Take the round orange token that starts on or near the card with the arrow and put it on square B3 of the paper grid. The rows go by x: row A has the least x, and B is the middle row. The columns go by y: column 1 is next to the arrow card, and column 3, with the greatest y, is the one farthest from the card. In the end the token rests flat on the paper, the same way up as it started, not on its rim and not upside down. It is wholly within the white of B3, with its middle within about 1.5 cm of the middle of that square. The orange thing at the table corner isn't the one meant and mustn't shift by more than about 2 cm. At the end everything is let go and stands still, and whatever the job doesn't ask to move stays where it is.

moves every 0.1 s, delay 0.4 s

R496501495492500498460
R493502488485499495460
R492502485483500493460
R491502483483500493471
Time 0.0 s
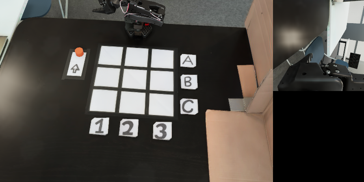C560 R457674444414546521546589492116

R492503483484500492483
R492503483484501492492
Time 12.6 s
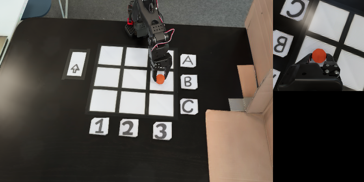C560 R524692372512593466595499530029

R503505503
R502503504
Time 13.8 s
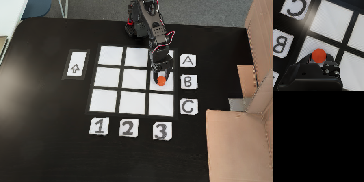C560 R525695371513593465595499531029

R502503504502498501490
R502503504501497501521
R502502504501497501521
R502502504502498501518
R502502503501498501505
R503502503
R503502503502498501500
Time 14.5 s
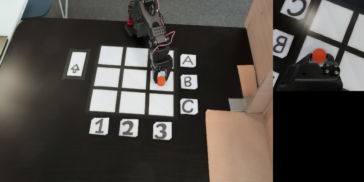C560 R525695372513593465595499531037

R502502503501498501500
R503498506501496501500
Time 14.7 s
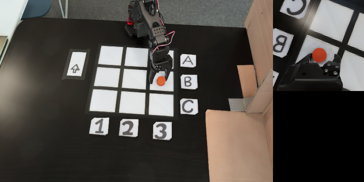C560 R525695372513593466595499531048

R505493507501496501500
R504481510501496501500
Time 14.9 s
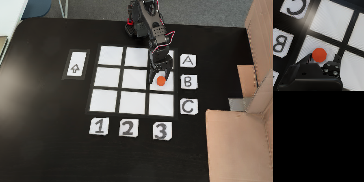C560 R525695372512593466595499531048

R501470512501496501500
R500462511
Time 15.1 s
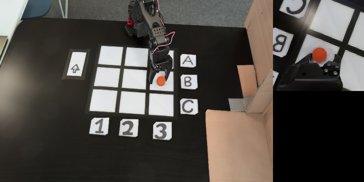C560 R525696372512593466595499531048

R500457510
R501474505
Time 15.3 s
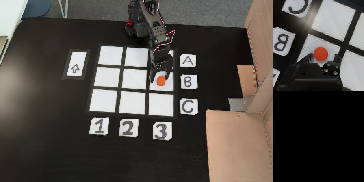C560 R526694373513594467595499533048

R502492502
R502499503
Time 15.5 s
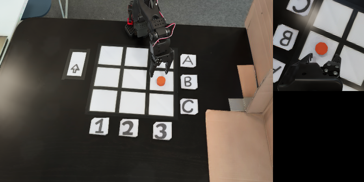C560 R525687376512594469594499533048

R502499503
R502500503
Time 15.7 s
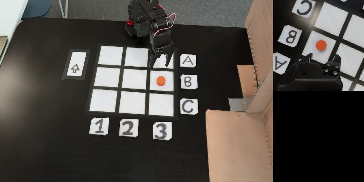C560 R525680377513594468594498533048

R502499503
R502500503
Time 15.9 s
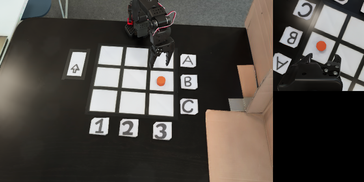C560 R525679377513594468594498533048

R502499503
R502499503
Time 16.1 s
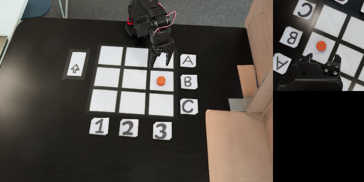C560 R525679377513594468594498533048

R502499503
R502499503
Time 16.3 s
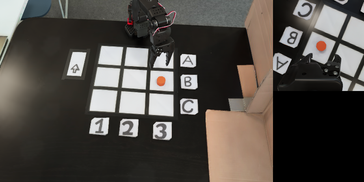C560 R525679377513594468594498533048

R502500503
R502500503
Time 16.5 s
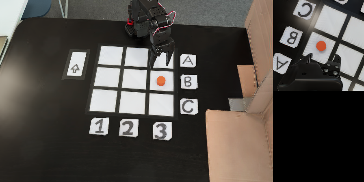C560 R525679377513594468594498533048

R502500503
R502500503
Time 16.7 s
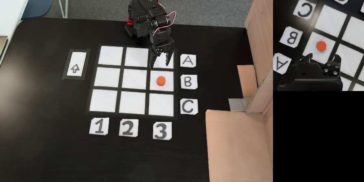C560 R525679377513594468594498533048

R502499503
R502499503
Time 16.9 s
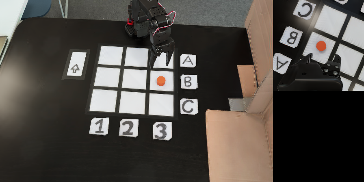C560 R525679377513594468594498533048

R502499503
R502499503
R502499503
R502500503
R502499503
R502500503
done
